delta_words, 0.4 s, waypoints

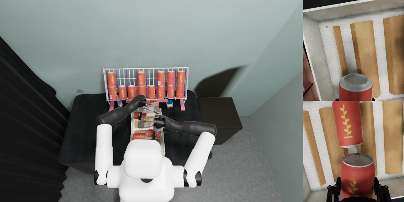R 23 1212 461, -11 99 7, 10 -6 99, 63. L -93 1229 633, -6 100 5, -14 5 -99, 63. Camera 1324, 0 84 54, 100 0 0

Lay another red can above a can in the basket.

R right 38 up 127 away 69 tipaway 13 cw 20 tipleft 14 close 12 L left 67 up 108 away 10 tipaway 10 cw 23 tipleft 9 close 12
